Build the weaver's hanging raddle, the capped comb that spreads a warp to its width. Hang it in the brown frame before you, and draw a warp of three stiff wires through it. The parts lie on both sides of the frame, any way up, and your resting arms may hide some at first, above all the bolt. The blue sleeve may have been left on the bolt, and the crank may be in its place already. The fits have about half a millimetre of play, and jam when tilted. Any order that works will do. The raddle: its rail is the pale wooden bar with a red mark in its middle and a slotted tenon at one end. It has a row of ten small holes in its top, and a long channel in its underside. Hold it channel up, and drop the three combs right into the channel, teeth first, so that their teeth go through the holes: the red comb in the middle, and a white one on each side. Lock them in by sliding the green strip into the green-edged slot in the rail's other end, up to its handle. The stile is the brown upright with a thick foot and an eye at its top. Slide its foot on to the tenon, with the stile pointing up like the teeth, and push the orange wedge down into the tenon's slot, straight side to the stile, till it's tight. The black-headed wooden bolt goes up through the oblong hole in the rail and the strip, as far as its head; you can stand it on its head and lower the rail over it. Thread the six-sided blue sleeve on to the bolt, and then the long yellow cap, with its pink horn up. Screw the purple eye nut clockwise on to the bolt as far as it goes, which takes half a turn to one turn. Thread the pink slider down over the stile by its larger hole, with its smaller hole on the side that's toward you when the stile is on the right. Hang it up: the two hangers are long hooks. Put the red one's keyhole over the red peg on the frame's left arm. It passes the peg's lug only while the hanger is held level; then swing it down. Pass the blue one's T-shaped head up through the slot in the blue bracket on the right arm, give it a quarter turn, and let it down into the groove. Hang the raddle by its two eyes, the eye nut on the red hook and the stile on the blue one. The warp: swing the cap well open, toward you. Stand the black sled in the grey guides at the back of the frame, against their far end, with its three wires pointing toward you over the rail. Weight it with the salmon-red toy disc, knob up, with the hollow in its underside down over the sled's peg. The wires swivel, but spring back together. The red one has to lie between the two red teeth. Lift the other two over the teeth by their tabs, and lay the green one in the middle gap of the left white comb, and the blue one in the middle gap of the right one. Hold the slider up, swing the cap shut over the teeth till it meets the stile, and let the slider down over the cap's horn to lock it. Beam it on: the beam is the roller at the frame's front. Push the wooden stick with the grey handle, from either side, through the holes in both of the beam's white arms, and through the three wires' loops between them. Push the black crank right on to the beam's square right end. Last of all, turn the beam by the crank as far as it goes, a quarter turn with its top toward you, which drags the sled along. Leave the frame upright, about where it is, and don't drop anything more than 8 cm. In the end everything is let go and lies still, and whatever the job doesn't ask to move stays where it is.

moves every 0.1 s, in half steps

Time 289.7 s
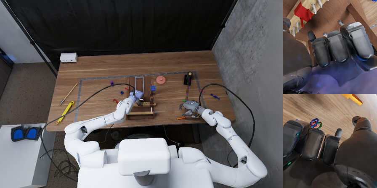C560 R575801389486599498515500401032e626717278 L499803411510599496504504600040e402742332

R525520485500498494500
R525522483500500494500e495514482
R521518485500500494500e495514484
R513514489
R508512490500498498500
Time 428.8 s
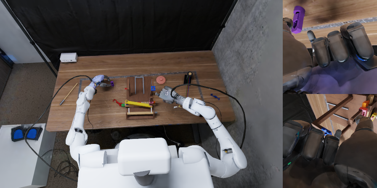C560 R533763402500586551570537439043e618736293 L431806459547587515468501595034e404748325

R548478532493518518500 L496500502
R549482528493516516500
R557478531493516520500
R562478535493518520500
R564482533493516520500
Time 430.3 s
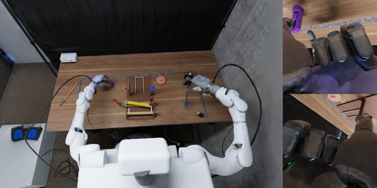C560 R577751417468591528528537411043e622729296 L430806460547587516468500595034e404748326

R530508497490502506500
R526508491488502507500
R528506493488502505500
R522508493490502504500
R518508495492502504500
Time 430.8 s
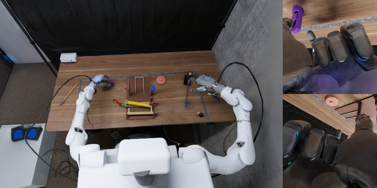C560 R583751416464591520525531408043e623725298 L430806460547587516468500595034e404748326

R516506495494500504500
R516508493494500504500
R516506495492502504500
R514506497492502502500
R510506498
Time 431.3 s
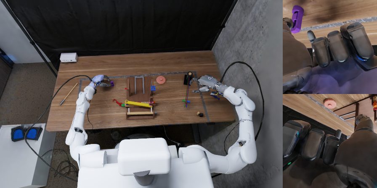C560 R587752414462591516524527407043e624723299 L430806460547587516468500595034e404748326

R504506498
R500506498
R500504500
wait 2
R500504498
R500504498
R502504500
hold
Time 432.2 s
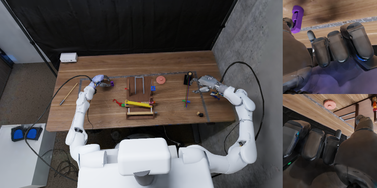C560 R587752414462591516524526406043e624723299 L430806460547587516468500595034e404748326

hold
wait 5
L508514502500500498500
L516526505502502498500
L516524503
L514520501498504498500
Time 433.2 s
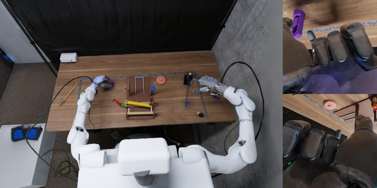C560 R587752414462591515524526406043e624723299 L432810460548587516469500595034e406748328

L512516505
L514518505
L512518503500502500500
L512514501
L510512502502502498500
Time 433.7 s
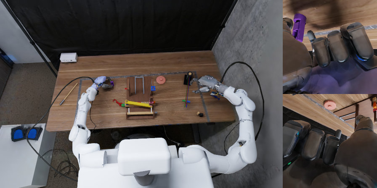C560 R587752414462591515524526406043e624723299 L434813461548586515470500596034e408747331

L512512503
L510510502500502498487
L512504503498500500487
L508500502
L508498500
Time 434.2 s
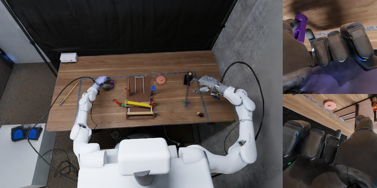C560 R587752414462591515524526406043e624723299 L435814462548586515471499596020e410747332

L506502498
L504502498
hold
L502500500500500498480
L502500500500500498480
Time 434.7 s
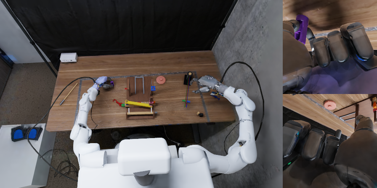C560 R587752414462591515524526406043e624723299 L436815462549586515471500596012e410747332

L502500500500500500490
L502500500500500500490
L502500500500500500490
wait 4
L502486500
L502470500
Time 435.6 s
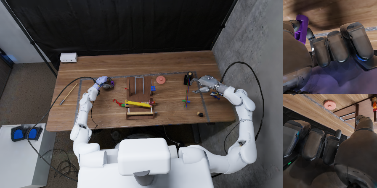C560 R587752414462591515524526406043e624723299 L437814461548586514471500596012e409747332

L498458502
L494456504
L496472502
L498488502
hold
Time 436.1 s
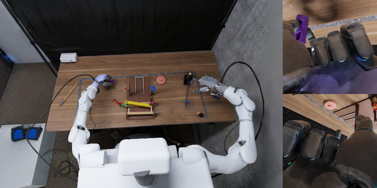C560 R587752414462591515524526406043e624723299 L437807462549586515471500596012e407748328

hold
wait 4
L516476465498496498490
L535452432498492498490
L558432419
L566422421502498498490
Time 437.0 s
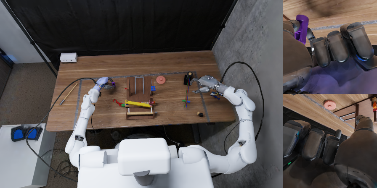C560 R587752414462591515524526406043e624723299 L442801451549586515467502594012e404754315

L562422425
L564426425
L555440435504498500490
L547452442
L545462444502498500490e494502468
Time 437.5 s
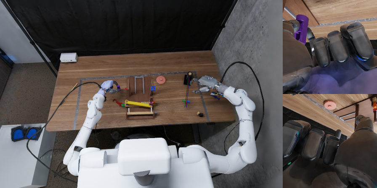C560 R587752414462591515524526406043e624723299 L455785432548586517464501593012e403758299

L532474465e493498484
L534482464500496500490
L538486450500492502490
L551482440
L542488456500500498490
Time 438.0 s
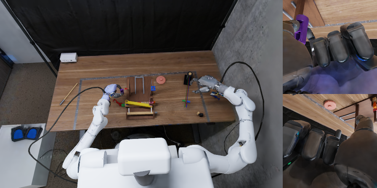C560 R587752414462591515524526406043e624723299 L463780421546587520460500592012e403759293

L528498467500494498490
L524506467500492500490
L530508465498494498490
L525506473500494498490
L521504477
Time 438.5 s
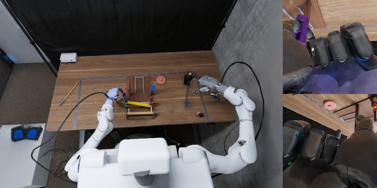C560 R587752414462591515524526406043e624723299 L467781415545586523454500589012e406761289

L517506481500498500490
L513504485500496500490
L515502485
L517502485498498498490
L513502487
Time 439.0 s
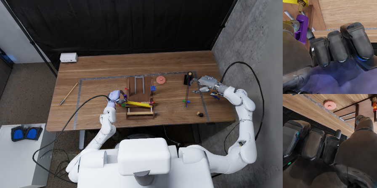C560 R587752414462591515524526406043e624723299 L469782411544587524451500587012e408762287

L510502490
L506500496
hold
hold
L504498500
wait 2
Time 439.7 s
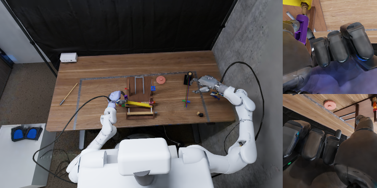C560 R587752414462591515524526406043e624723299 L470783410544587523451501587012e408762287

hold
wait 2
R470506499496502502500
R440512499492504506500
R428514495492502506500
R430516495490502506493
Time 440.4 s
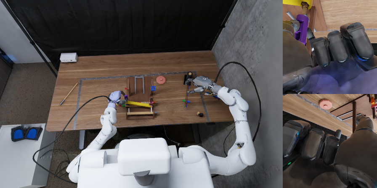C560 R577754415460591512521521405042e624725297 L470782410544586524451501587012e408762287

R428518495488500505493
R430520493488500505500
R430524493488500503496
R428524495488500503500
R430526495490500504500
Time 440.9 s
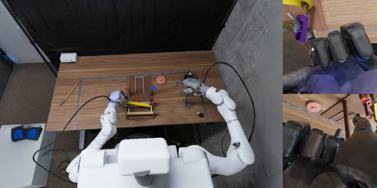C560 R562760414457590503519512403033e623726297 L470782410544586524451501587012e408762287

R432526495490502504500
R432532495490502504500
R436532495490500504500
R436536495492502504500
R436538497492506504500
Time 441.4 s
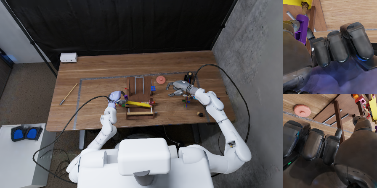C560 R545769414455589497515504401033e621730300 L470782410544586524451501587012e408762287

R438538493492504506500
R438538493494504506500
R442542495496508504500
R444540493496506504500
R462524494
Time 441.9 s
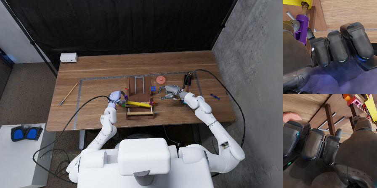C560 R532779413452587495510500400033e617737301 L470782410544586524451501587012e408762287

R472518497500504502500
R474518499500506502500
R470522493
R476518495498502502500
R482512499500504502500
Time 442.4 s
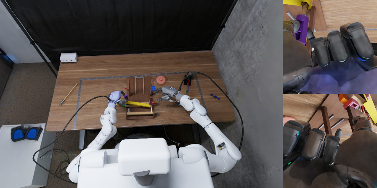C560 R527783413451587497506500400033e615740301 L470782410544586524451501587012e408762287

R484510499
R484510497
R484510497498502502500
R486508499
R486506499500502502500
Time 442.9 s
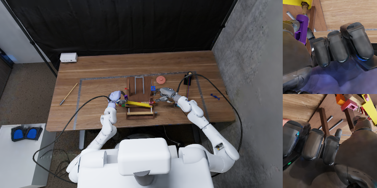C560 R524786413450587497504499400033e613742301 L470782410544586524451501587012e408762287

R492502500
R496500498
hold
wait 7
R490514500
R482526499
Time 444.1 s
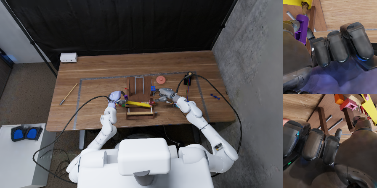C560 R523786413449586498504500400033e612743300 L470782410544586524451501587012e408762287

R486526497
R490522500
R488520501
R486522497500500498500
R490518498
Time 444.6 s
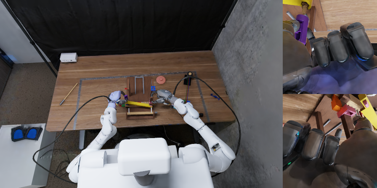C560 R519792412450586498504500400033e610746301 L470782410544586524451501587012e408762287

R492514500
R492514500
R494516500
R494510500500500500484
R492504502500500500484
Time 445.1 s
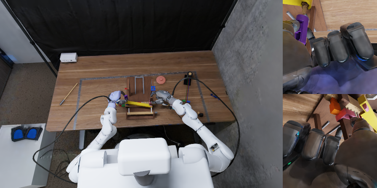C560 R517795412450587498503500400019e609747301 L470782410544586524451501587012e408762287

R494500502500500500495
hold
hold
hold
R500502500500500500484
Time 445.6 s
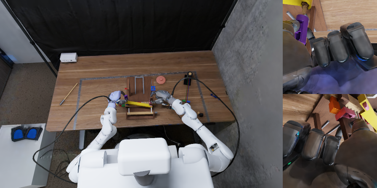C560 R517794412450586498503500400012e608748302 L470782410544586524451501587012e408762287

R500502500500500500484
R500502500500500500494
R500502500500500500494
R500502498500500500494
R500502498
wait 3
R500500502
R500500506500496500494
R500500508
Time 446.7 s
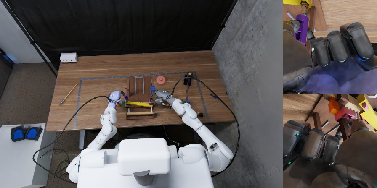C560 R517794413450586498505500400008e608748302 L470782410544586524451501587012e408762287

R500502508500496500494
R500500504
hold
hold
hold
L500510498502496500490
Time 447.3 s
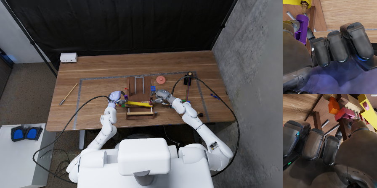C560 R517795414450586497506501400008e608748303 L470782411544586525451500587012e408762287

L500518498
L502526494500496502490
L502518496
L504516494
L500518496500498500490
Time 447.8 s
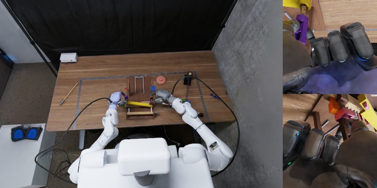C560 R517795414450586497506500400008e608748303 L470785410543586527448498586012e410763285

L500522496502496500490
L502522494
L502516494
L500508496
L500506498
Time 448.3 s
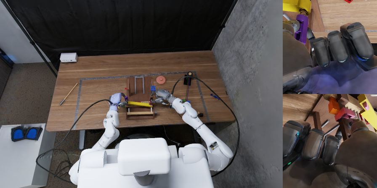C560 R517795414450586497506500400008e608748303 L470787410542586529447497585012e412764283

L500506498
L500504498
L500504498
L500504498
L500504498
L500504498
L500504498
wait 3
L500504500
L500508498502500502490
L500510500
L502512498
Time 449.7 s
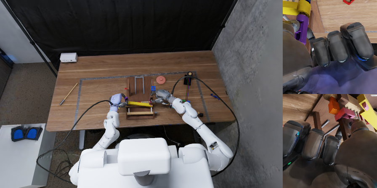C560 R517795414450586497506500400008e608748303 L470789410541586529447496585012e412764282

L500512500
L500512500
L500506500
hold
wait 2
L500502500500516500490
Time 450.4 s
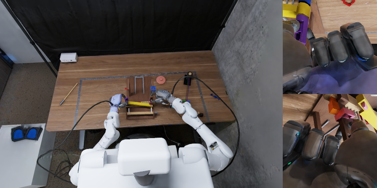C560 R517795414450586497506500400008e608748303 L471791410542586529449496586012e411763282

L502502500500530500490
L496502500500536502490
L496502500500538500490
L496502502500538500490
L496502502500538502490
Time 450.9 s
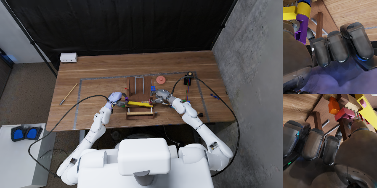C560 R517795414450586497506500400008e608748303 L471791410549586516475497597012e398756283

L498502502500538502490
L498504502500538502490
L496504502500538502490
L498504502500538502490
L498504502500538502490
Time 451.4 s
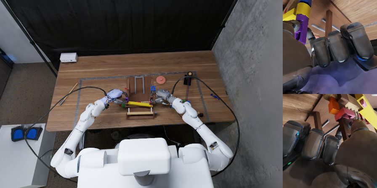C560 R517794414450586497506500400008e608748303 L471791410551586496513496599012e391748297

L498504502500538502490
L498504502500538500490
L500504502500538500490
L500506506498530502490
L500504506498526502490
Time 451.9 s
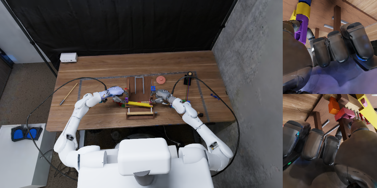C560 R517794414450586497506500400008e608748303 L471791410547586481543497590012e393745314

L500504502500514500490
L500504502
hold
hold
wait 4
L500502500500502502514
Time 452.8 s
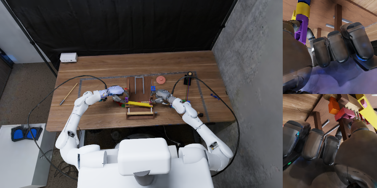C560 R517794414450586497506500400008e608748303 L471791410547586479547496588012e394744318

L500502500500502502508
hold
hold
hold
hold
L496498502500498500508
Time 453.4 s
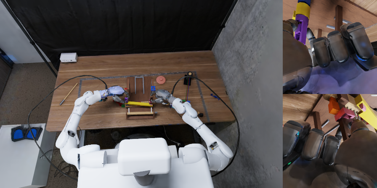C560 R517795414450586497506500400008e608748303 L471792410546586478547497588018e394744319

L494498502500498500508
L494498502
L496500502
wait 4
L477486511504498498500
L457474522506496496500
